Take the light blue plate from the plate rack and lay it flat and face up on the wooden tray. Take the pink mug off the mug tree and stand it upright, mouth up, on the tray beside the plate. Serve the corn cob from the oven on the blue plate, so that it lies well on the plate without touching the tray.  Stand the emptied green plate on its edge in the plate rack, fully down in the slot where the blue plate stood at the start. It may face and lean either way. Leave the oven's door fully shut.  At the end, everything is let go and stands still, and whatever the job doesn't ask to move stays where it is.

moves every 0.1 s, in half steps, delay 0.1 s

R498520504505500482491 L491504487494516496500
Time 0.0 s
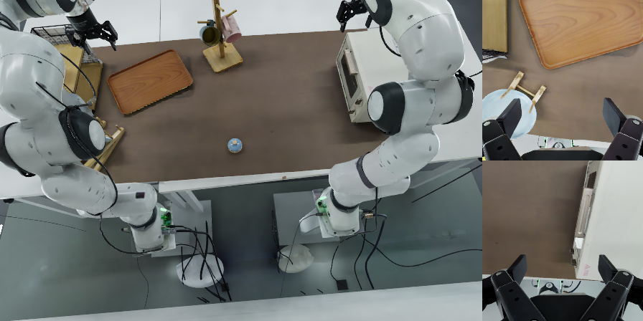C568 R602676443506599486598497518088e605631337 L376682428499600496598501521088e395630314

R497540508510500463491 L484510475489532489500
R491570511518502435478 L469518454477558481490
R481592509521502417486 L458524439470578472490
R478602505526500407474 L450526433466590468484
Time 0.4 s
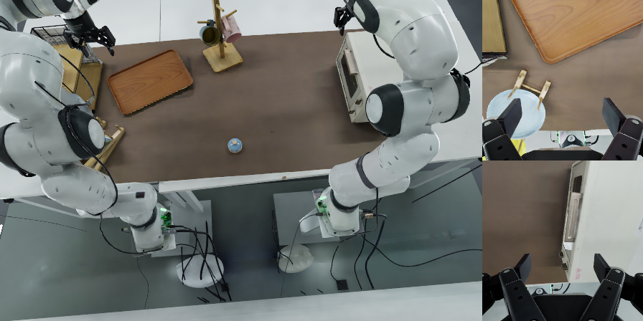C568 R602683447531595491594471516067e603631337 L372684421503599487600496496078e394630315

R482604501528498404486 L448524437464594466493
R494606504528498406477 L452522439464596464487
R503610512528498406488 L452522441464598464493
R527612520523498427483 L448522439464598468487
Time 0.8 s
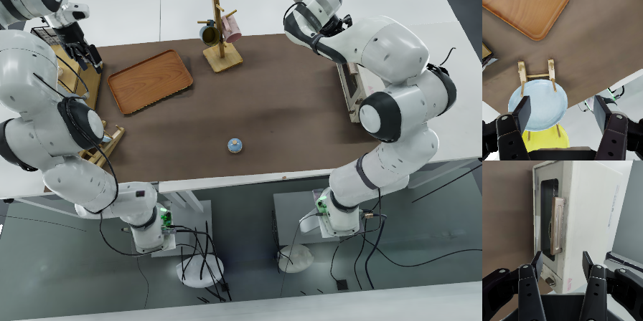C568 R599698447574568503567427510044e598632339 L365689409509593465583474451064e392632320

R547612519515500447492 L442520434464600470493
R563596514510502471494 L440518432464600470487
R571576513507502484500 L440518430462600470493
R554542509506500494500 L442520428462600470487
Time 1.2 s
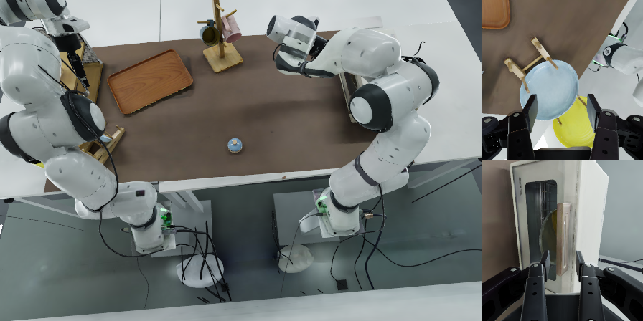C568 R606716449587550505549413506036e595635346 L356693399500584446543452424051e391633325

R534516508506498496500 L447524422462600470493
R514500505506496498500 L449530419462598470488
R504496504506496498500 L450532411464598470494
R502496502506496498500 L456548409473578478492
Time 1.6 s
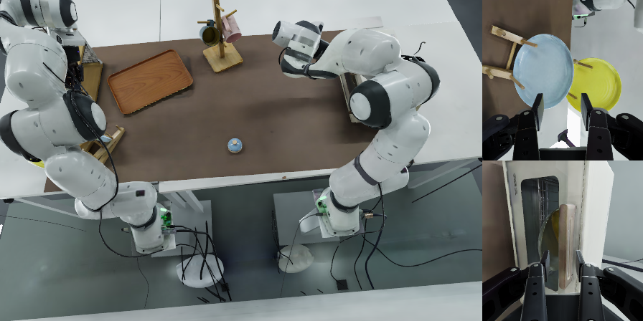C568 R609718449587549504549413505036e596635348 L347698390483573434494432427038e392633323

R502496502506496498500 L462562407485558485500
L471570414495534492500
R502498496 L475572420498522496500
R502496494 L482548441502512498500
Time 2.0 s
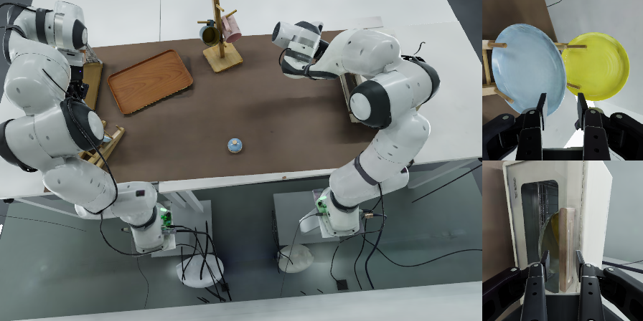C568 R609719450587548506548413504036e596635347 L342708379474569433474428436036e392631317

R502494494 L484526461502508500500
R502496496 L489506477504508500500
L491496487504506500500
L491494491504506500500
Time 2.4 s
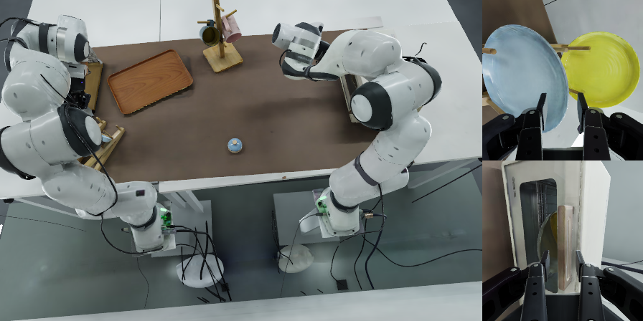C568 R610718449587548507548412504036e596635346 L341712376474569433473428436036e393630313

L491494491504506502500
L493496492
L497498492
L498500494
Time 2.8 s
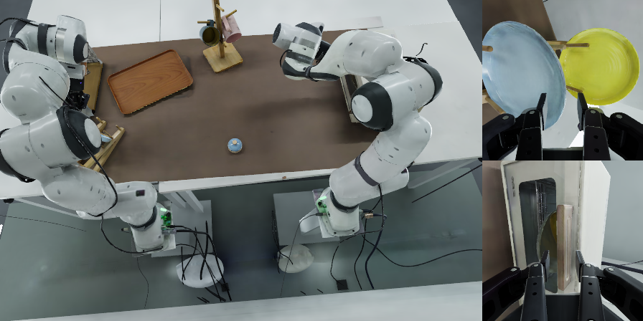C568 R610718449587548507548412504036e596635346 L340711375472570435472429436036e393630311

hold
hold
hold
L502500504
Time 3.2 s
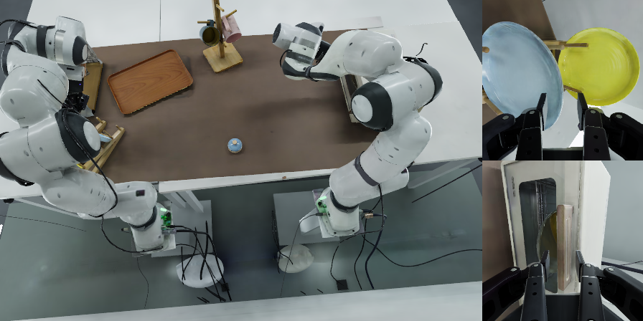C568 R610718449587548507548412504036e596635346 L340711374471571435472429435036e393629309

L502500504
L502500504
L502500504
L502500504
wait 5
R510508505 L494510494
R522514505 L489520485
R530518506 L487526479
R534520504 L488532475500498500500
R536520502 L490532473
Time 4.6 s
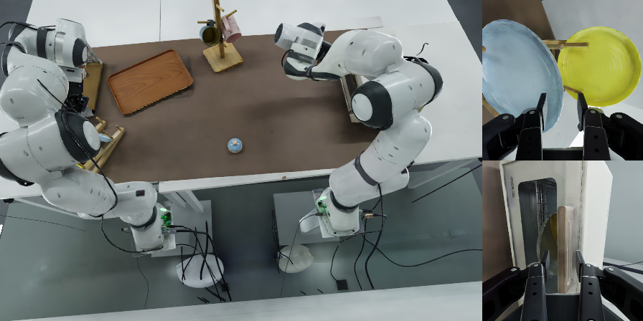C568 R613720450587549507549413504036e597635347 L339713372472570434472429436036e393629310

R534518500 L490532473
R524512500 L493522480
R514506499 L497514484
R506502498 L501506488
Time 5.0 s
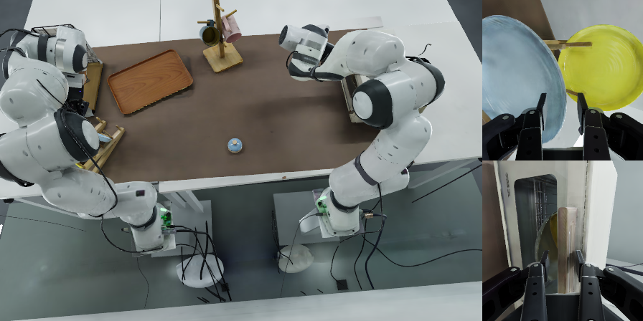C568 R617722451587549506549413505036e598635347 L337717370472569434472428437036e392629309

R504498498 L501502492
R504498498502500500464 L501502492504498500464
R502498498502500500464 L501502492504498500464
R502498496502500500465 L501502492504498500466
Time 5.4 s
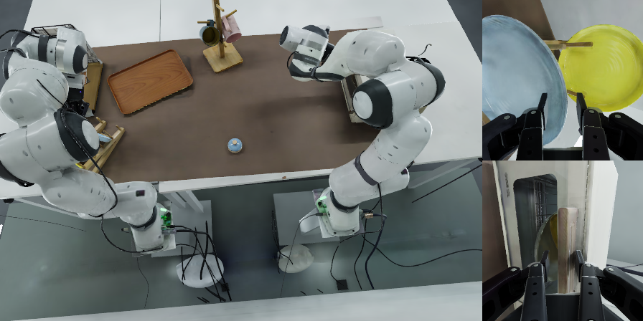C568 R618721451588548507548412504023e598635347 L337717370472569434472428437017e392629309

R496504494500500502477 L501500492504500500482
R496504494500500502477 L504504496
R496504496500500502477 L504504498
R496504496 L504504498
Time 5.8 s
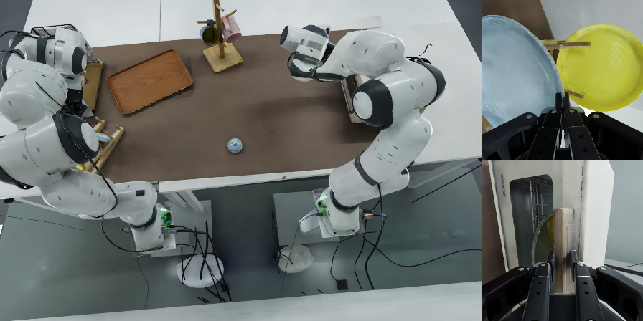C568 R618721451588548507547412504023e598635347 L337717369472570435472429436003e393629308

R496504496 L504504500
R496504496 L502504500
R496504496 L502504500
R496504496 L502504500
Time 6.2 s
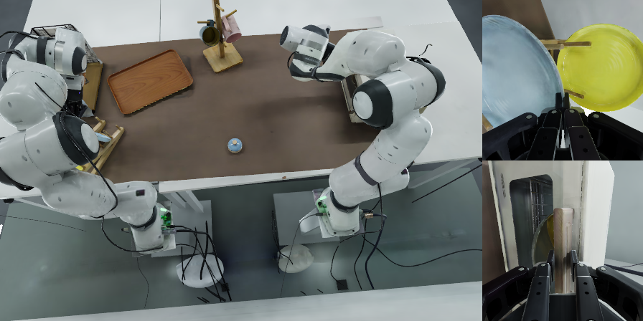C568 R618721451588548507547412504023e598635347 L337717369471570435472429435003e393629307

R484508493501500492490 L502484498
R474512492501500482490 L500464494
R462514492502500472490 L497424486
R454518491500502464490 L493384480
R450522491501504460490 L492344473
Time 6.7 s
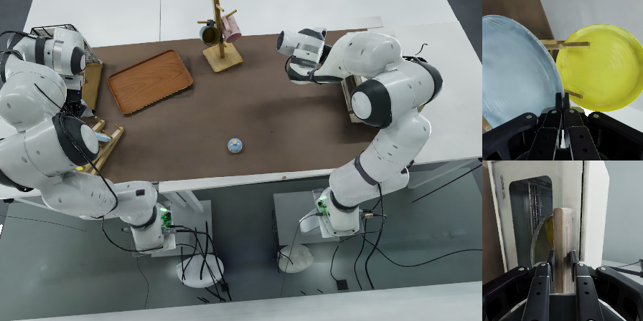C568 R615722451591539510539408503023e596636350 L337713368472571435473430434003e393629304

R448524491501506460490 L488322469
R450526491499508460490 L486332473
R452530491501510460490 L487352477
R456532491501510460490 L511386513510488503497
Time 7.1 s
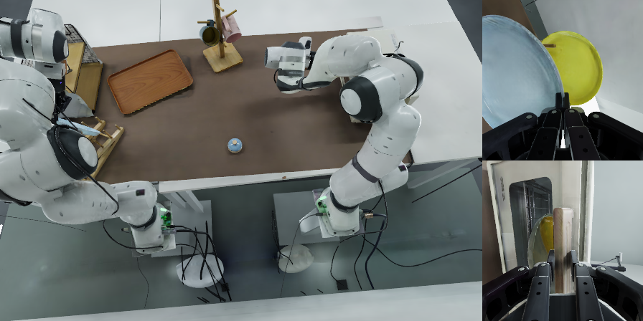C568 R608724450597520512520402501023e590642357 L336692363473573438472432432003e394628298

R458534491501510460490 L533410548526474506497
R460536491501510460490 L559438584542460509497
R463538490503512460490 L577456605552452509497
R467540490503512460490 L584494622557450510497
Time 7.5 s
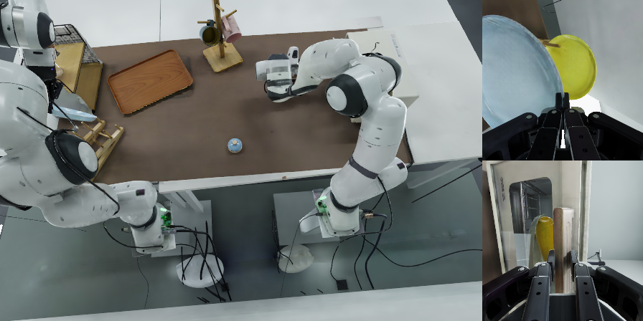C568 R603726450599502513502400500023e583650365 L342684372478584450487446417003e395628296

R469542490503512460490 L588526630559450510497
R481536491504512470490 L590554628558452508497
R491528491503512482490 L590574622556454508497
R501522492503512492490 L593586614554456507497
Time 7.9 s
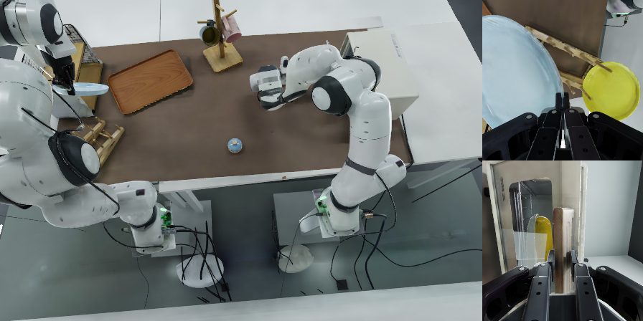C568 R598730450598485513485401499023e577657371 L354692394483595475513477404003e396628295

R505518492502512498490 L595588610554456507497
R503524492501510510514 L597588608554456507497
R499532492501510520500 L599586609554458507497
R491542491498510526500 L599584609556458508497
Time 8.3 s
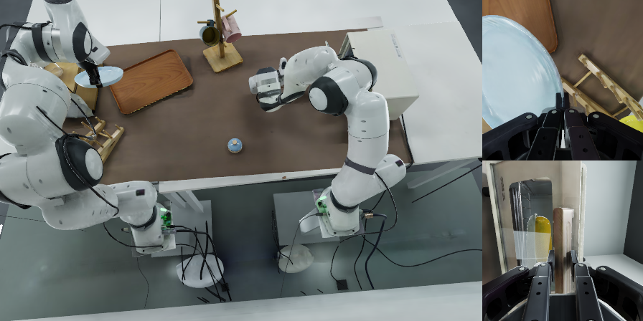C568 R598731449598486512486401499027e576659372 L367708414480598501537508407003e398628295

R482544493498510530496 L597584610556458508497
R480538495498508528489 L587592610552460509497
R482538495498508528489 L581602611547462511497
R478544495496508526500 L564616598536470508497
